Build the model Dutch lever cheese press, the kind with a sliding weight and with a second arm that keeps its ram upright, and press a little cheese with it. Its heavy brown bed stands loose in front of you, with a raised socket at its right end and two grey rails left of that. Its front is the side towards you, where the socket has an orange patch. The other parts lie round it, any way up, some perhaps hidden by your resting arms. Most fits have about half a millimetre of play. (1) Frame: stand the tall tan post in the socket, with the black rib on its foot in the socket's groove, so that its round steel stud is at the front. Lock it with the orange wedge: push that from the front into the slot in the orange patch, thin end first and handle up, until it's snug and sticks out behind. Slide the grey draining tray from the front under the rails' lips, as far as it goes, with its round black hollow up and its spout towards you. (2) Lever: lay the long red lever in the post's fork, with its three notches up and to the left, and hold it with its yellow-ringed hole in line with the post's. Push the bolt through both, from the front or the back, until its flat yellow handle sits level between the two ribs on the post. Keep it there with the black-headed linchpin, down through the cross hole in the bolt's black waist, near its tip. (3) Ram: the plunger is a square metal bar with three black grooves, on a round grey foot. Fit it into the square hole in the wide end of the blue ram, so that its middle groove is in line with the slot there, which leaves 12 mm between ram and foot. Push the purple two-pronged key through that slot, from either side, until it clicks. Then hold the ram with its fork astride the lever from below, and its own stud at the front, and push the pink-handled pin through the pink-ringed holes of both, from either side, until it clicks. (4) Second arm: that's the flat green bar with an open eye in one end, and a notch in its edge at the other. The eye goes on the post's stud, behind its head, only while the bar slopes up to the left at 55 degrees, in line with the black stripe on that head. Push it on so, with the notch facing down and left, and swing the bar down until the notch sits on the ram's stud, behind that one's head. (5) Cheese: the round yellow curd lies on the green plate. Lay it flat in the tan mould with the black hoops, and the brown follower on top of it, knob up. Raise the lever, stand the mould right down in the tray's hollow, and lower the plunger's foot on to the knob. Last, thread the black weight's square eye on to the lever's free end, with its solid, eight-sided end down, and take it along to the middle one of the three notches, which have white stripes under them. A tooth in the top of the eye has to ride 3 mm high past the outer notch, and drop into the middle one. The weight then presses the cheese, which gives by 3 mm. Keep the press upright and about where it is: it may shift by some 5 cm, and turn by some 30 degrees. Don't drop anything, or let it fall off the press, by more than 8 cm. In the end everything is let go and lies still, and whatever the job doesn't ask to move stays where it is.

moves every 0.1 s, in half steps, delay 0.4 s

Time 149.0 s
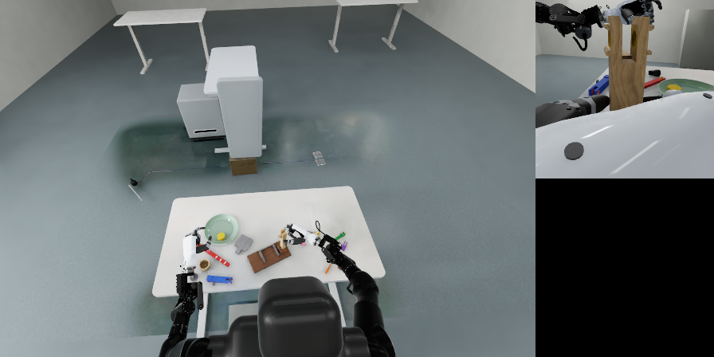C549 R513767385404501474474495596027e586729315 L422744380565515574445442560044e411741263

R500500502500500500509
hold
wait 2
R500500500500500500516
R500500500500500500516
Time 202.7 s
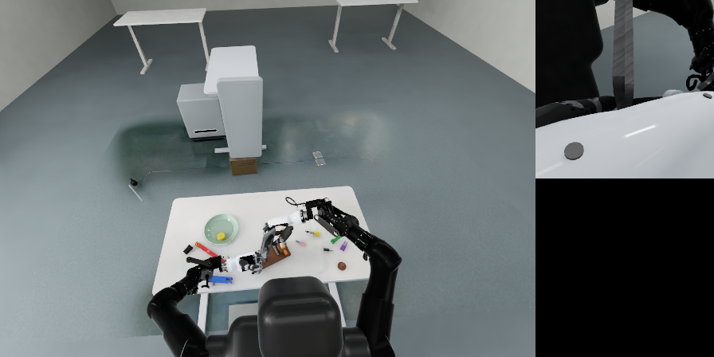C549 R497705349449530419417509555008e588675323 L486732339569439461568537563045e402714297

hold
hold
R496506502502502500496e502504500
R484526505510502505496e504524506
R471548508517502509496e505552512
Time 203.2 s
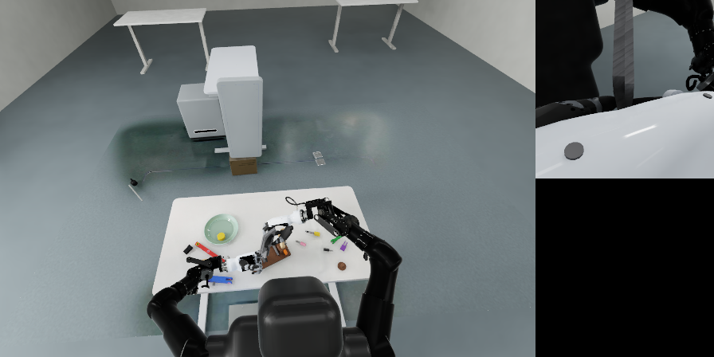C549 R497705349449530419417509555008e588675323 L486732339569439461568537563045e402714297

R461562511521504516496e507576515
R455556515524510524496e509592511
R456540519526514528496e512598503
R466520524526518532496e510596495
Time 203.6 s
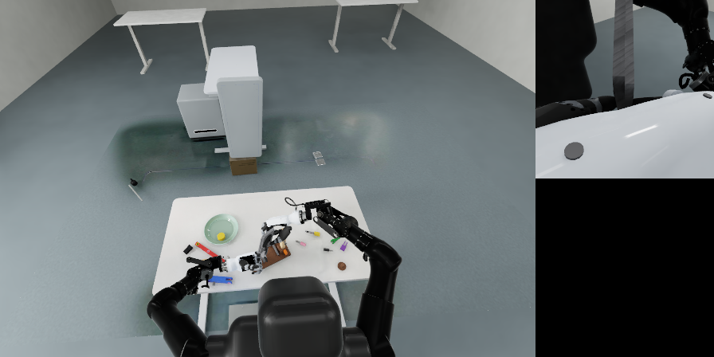C549 R496706350448533421418505556008e588676323 L486732339569439461568537563045e402714297

R478506526524520532496e511588489
R488498523518518525496e507570486
R495500514509512515496e505544490
R498504502502504506496e502520494
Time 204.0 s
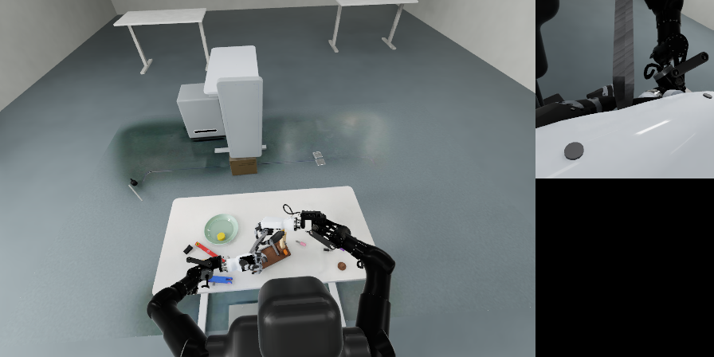C549 R486714356434539436425474561008e590694325 L486732339569439461568537563045e402714297

R500504498
hold
hold
hold
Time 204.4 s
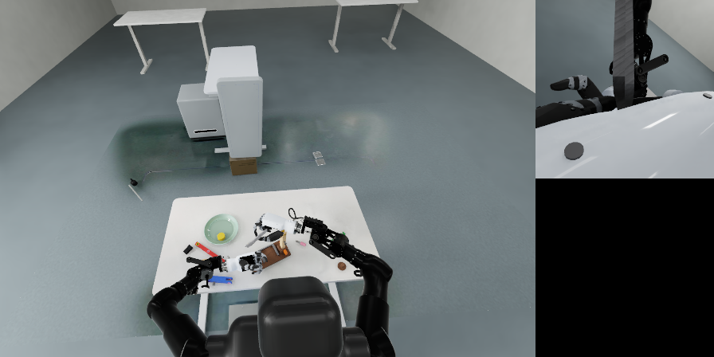C549 R483713360422535448437456564008e592706323 L486732339569439461568537563045e402714297

R502504500502502502496e502508498
R508508505507504509496e509524491
R519514507513510515496e516544479
R531520508520516522496e525562464
R544524503526518526496e530572450
R556526496530520526496e533576436
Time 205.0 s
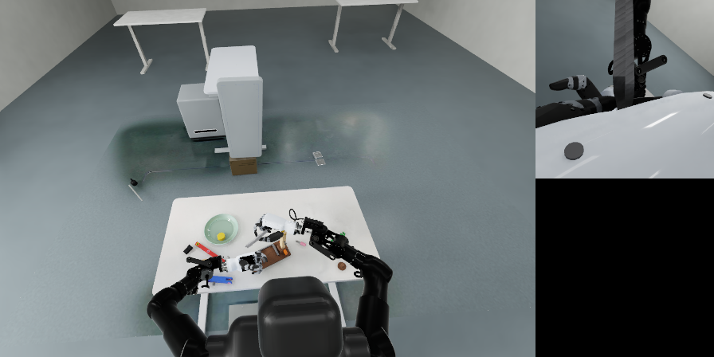C549 R484713360421534450439453564008e592709322 L486732339569439461568537563045e402714297

R563526487532522522496e534574426
R566526475535522519496e532566420
R563524467535520517496e530554420
R555522464529518510496e523540428
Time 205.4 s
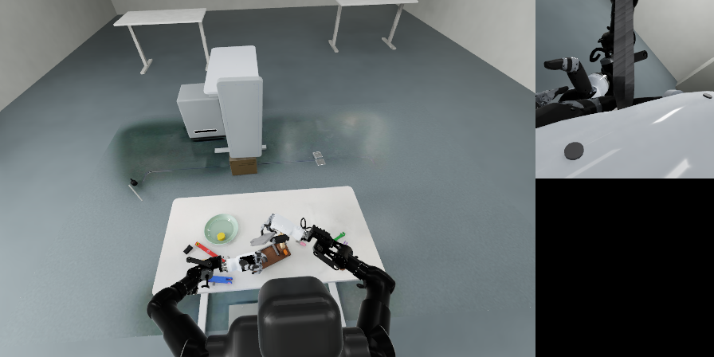C549 R490714362411528466456431558008e597720314 L486732339569439461568537563045e402714297

R542518469522514506496e518528441
R526514480514508503496e511516465
R509510493e503506486
R502504498
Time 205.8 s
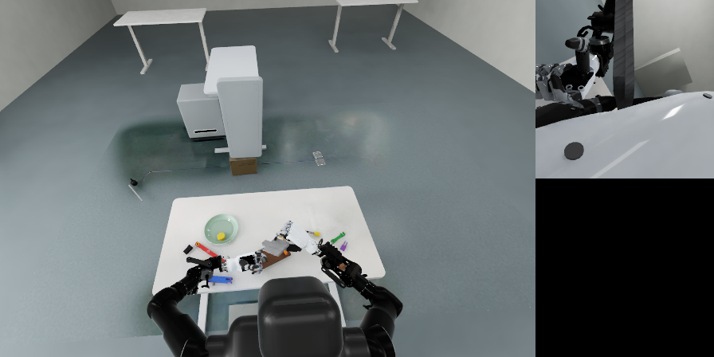C549 R503716357403522487475412540008e603732300 L486732339569439461568537563045e402714297

hold
hold
hold
L508498499496500496500e504510500
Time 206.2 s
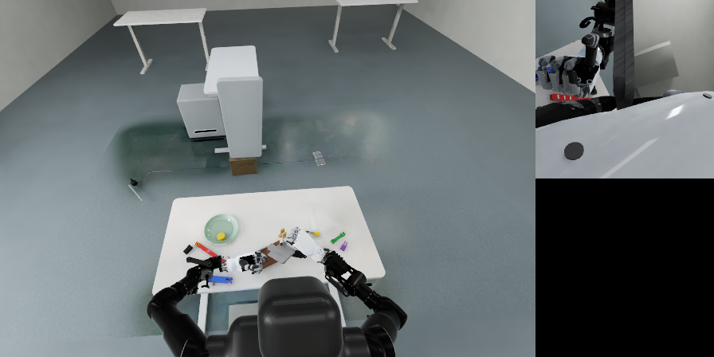C549 R508717354402521494478408534008e605735294 L486732339569439461568537563045e402714297

L528494500489498481500e520536497
L552488502479494462500e541570491
L564484505468490447500e562598479
L562486509458486439500e577610460
L545492517453480434500e591610443
L522500524451476434500e595598431
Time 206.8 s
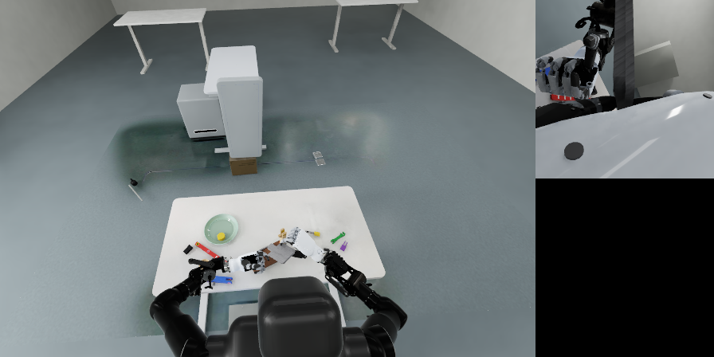C549 R508717354402521494478408534008e605736293 L489730341563431465570533563045e405719296

L506512527454474440500e592576429
L497518520461478453500e579554438
L497516512474486470500e551530460
L502510502489496487500e523512484
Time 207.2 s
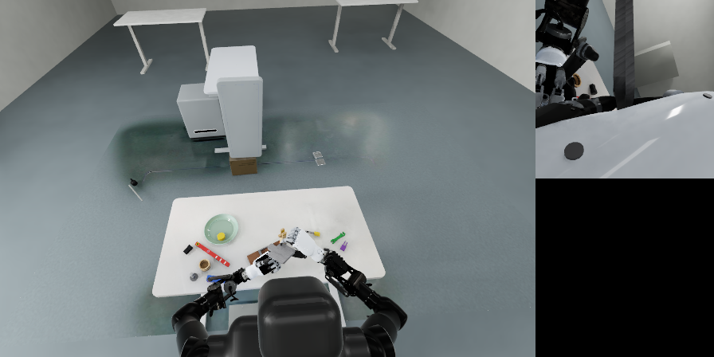C549 R508718354402521494478408534008e605736293 L496726346529404495573518566045e420738289

L502504502
hold
hold
hold
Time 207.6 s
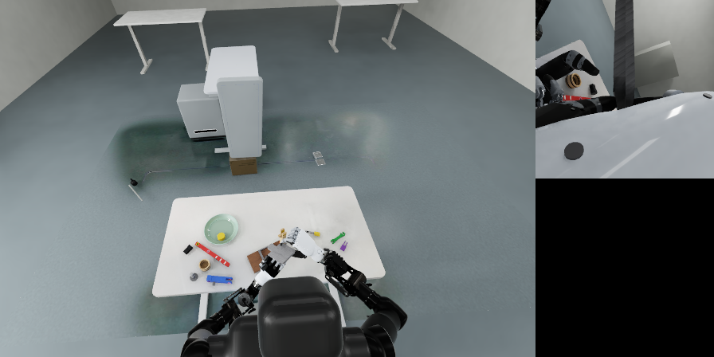C549 R508718354402521494478408534008e605736293 L495729350500402519568514572045e432748278

L500500500500500500495
L500500500500500500495
hold
hold
hold
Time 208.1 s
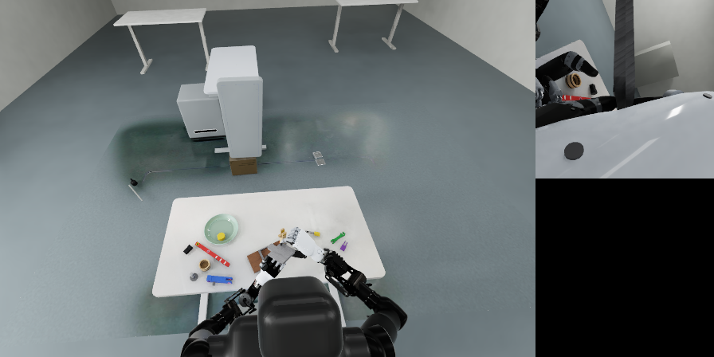C549 R508718354402521494478408534008e605736293 L495729350499402519568514572045e433749278

hold
L500492502
L500486502
L500482502
L500484502
Re491514491 L500490502500500498500e489492515
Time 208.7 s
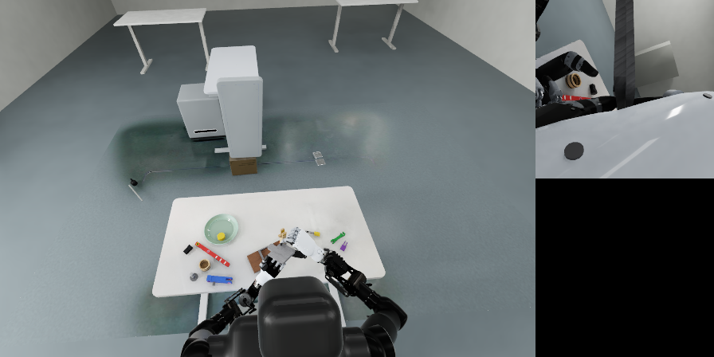C549 R508718354402521494478408534008e605736293 L495729350499402519568513572045e433749278

Re491514491 L498492502e487490519
L498488504
L498488504
L500490502
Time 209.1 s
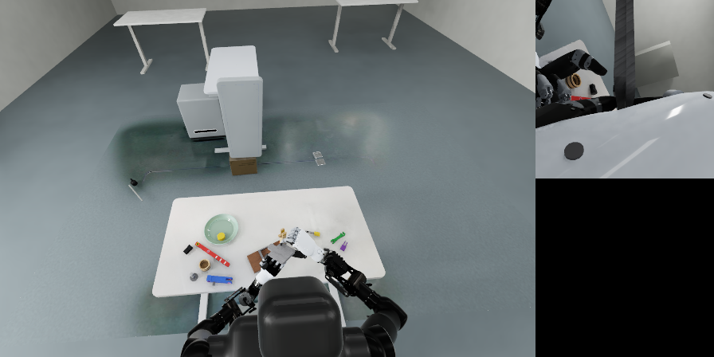C549 R508717354402521494478408533008e605736293 L496726350498402520569513572045e432748278

L500492500
L500492502
L500492502
Re492510493 L500492502e487492513
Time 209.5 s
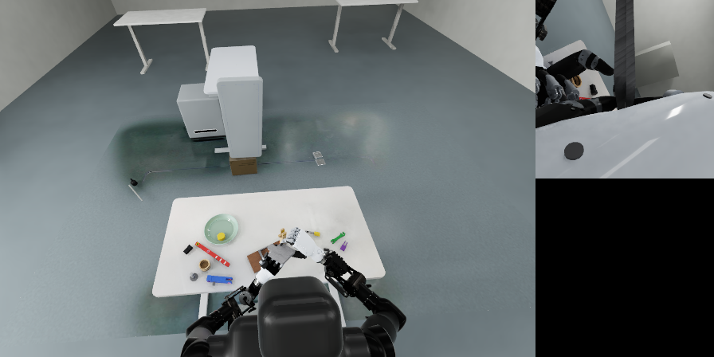C549 R508718354402521494478408534008e604737292 L495724351497402520569512572045e430747280

Re492510493 L500492502e487490515
L500490502
L500492500
L500492502
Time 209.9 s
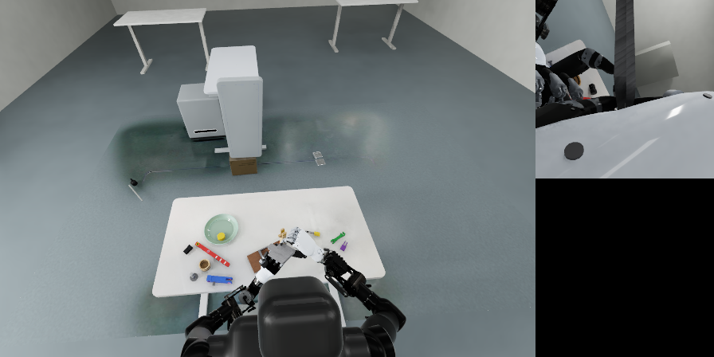C549 R508717354402521494478408533008e603737292 L495723351497402520569513572045e429747281

L500492502
L500492500
L500496500
L500498502500500502488
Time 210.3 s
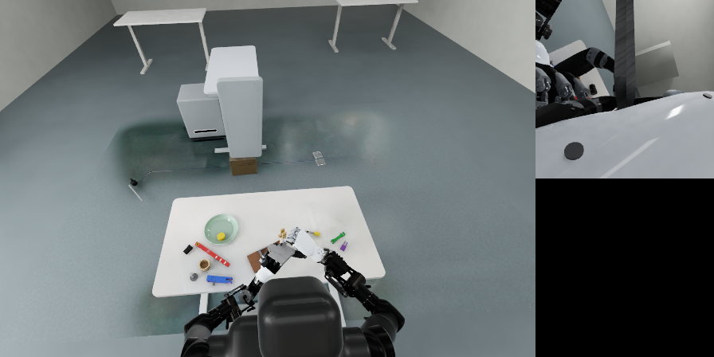C549 R508718354402521494478408534008e603738292 L495721351497402519569512572045e428746283

L500500502500500502488
hold
hold
hold
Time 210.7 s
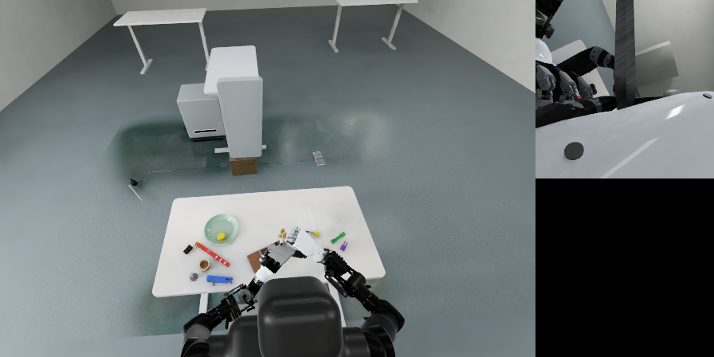C549 R508717354402521494478408534008e603738292 L495720352498402520569513572042e427745283

hold
L500500500500500500495
L500500500500500500495
hold
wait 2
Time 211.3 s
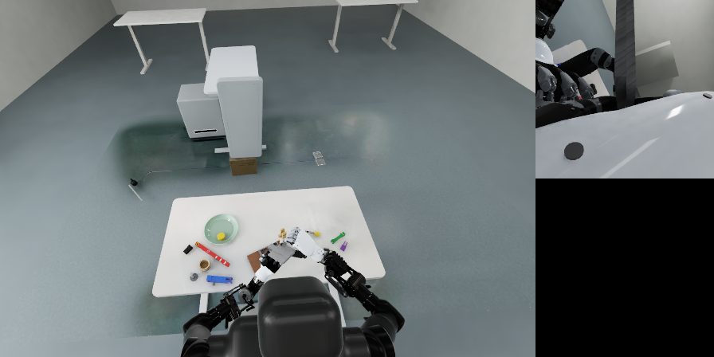C549 R508717354402521494478408534008e603738292 L495720352498402520569513572032e427745283

hold
L500500498500500500475
L500500500500500500475
L500500500500500500482
L500500500500500500482
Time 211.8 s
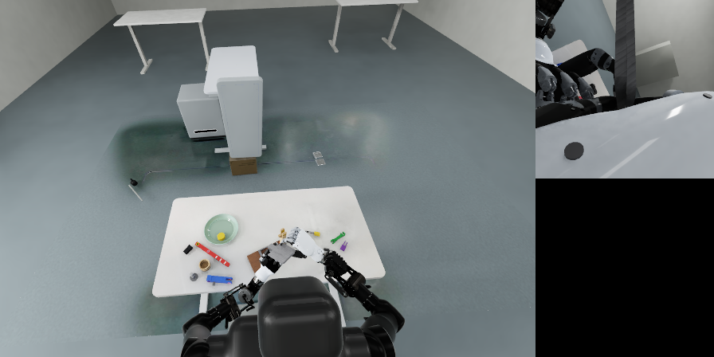C549 R508717354402521494478408534008e603738292 L495720352498402520569513572028e427745283

L500500500500500500482
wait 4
R500500500500500500514
R500500500500500500505
hold
hold
hold
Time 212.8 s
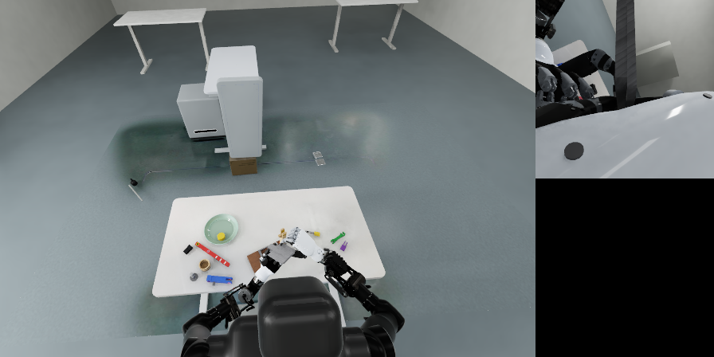C549 R508717354402521494478408534008e603738292 L495720352498402520569513572023e427745283

hold
hold
R500498500500500500508
R500498500500500500508
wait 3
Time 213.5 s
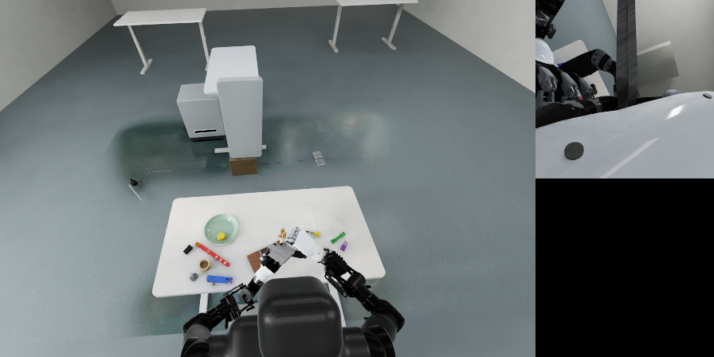C549 R508718354402521494478408534010e603738292 L495720352498402520569513572023e427745283

R500500500500500500516
R500500500500500500516
R500500500500500500509
hold
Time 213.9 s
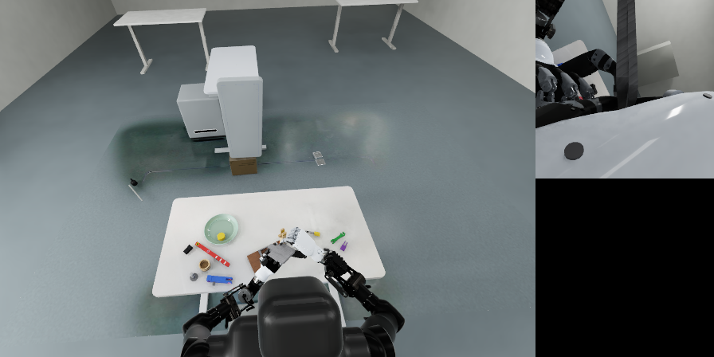C549 R508718354402521494478408534011e603738292 L495720352498402520568513572023e427745283

hold
hold
hold
R504500500
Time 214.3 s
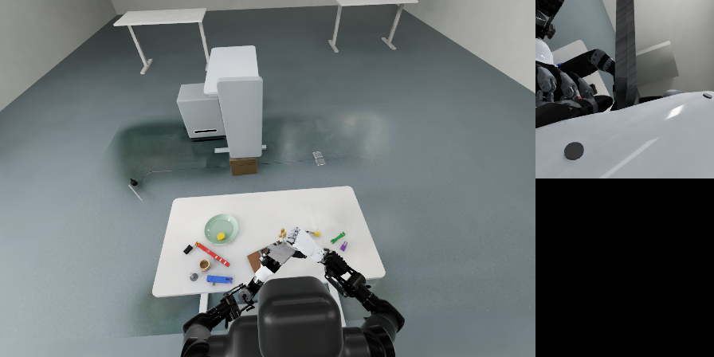C549 R508717354402521494478408534024e603738291 L495720352498402520569513572023e427745283

R508498501
R514498501
R516500501
R516502501
R514502501
R512502501
R512502501
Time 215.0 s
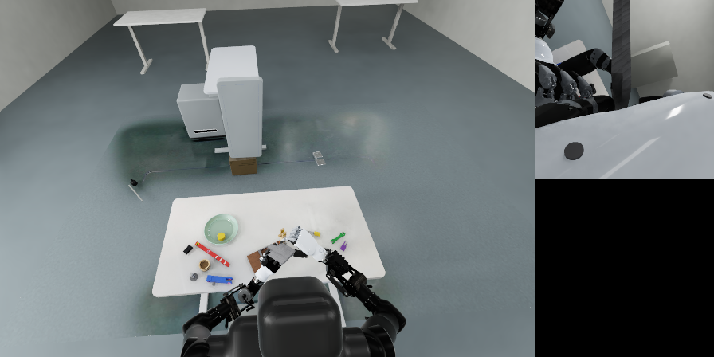C549 R510716354402520494479408533024e604738291 L495720352498402520569513572023e427745283

R510502501
R508502501
R508502501
R508502499
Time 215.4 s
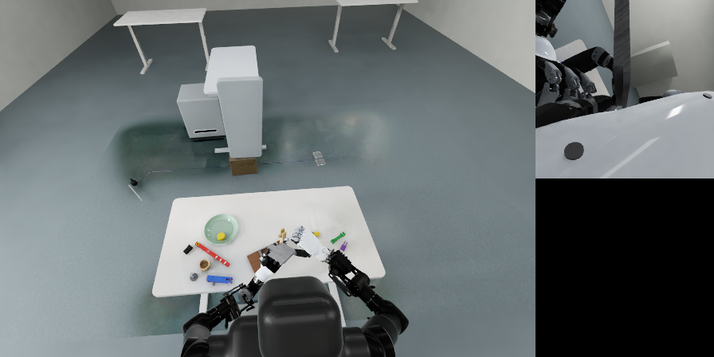C549 R512716354402521494479408533024e605737290 L495720352498402520569513572023e427745283

R508502499
R508502501
R508502501
R510502501
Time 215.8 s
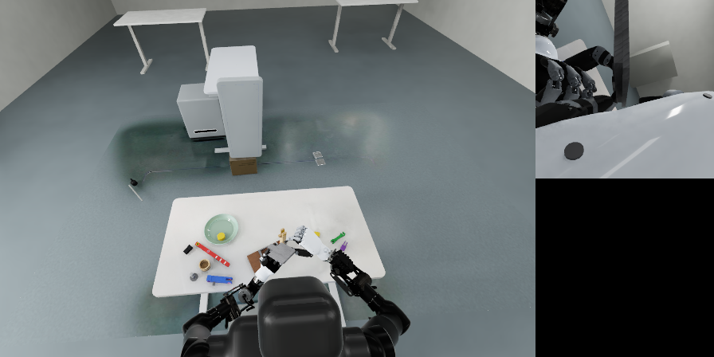C549 R514716354402521494479408533024e606736290 L495720352498402520569513572023e427745283

R510502501
R508504501
R508504501
R508502501
